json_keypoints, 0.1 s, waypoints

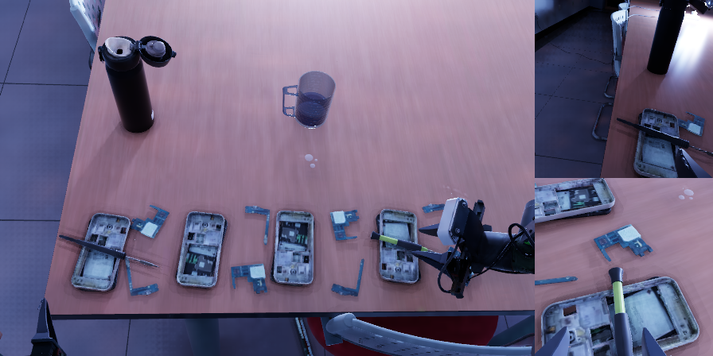R 327 -348 73, 43 71 -56, 87 -49 4, 42. L 239 295 136, 99 -3 -13, -2 -100 8, 88. Camera 1 4 868, 51 -10 -86, -10 -99 6
{"right": {"points": [275.7, -433.1, 140.2, 299.9, -332.7, 71.7, 354.0, -363.4, 74.1]}, "left": {"points": [120.4, 298.6, 152.2, 238.3, 241.2, 140.5, 240.2, 349.2, 131.9]}}

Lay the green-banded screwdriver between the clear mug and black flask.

{"right": {"points": [290.5, -438.1, 139.1, 301.4, -337.6, 67.8, 356.8, -361.9, 67.6]}}
